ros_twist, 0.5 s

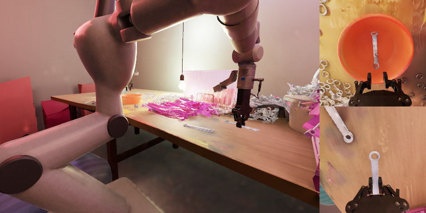R 317 -457 55, -1 -1 -100, 97 -23 -1, 13. L 407 498 118, 0 0 -100, -100 7 0, 28. Camera -311 -681 244, 66 72 -20, 74 -67 0

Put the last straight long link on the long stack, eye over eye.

right_twist: {linear: {x: -0.020, y: 0.217, z: -0.006}, angular: {x: 0.01, y: -0.01, z: 0.75}}
right_gripper: {position: 0.007}
left_twist: {linear: {x: 0.000, y: 0.000, z: 0.000}, angular: {x: 0.00, y: 0.00, z: 0.00}}
left_gripper: {position: 0.028}
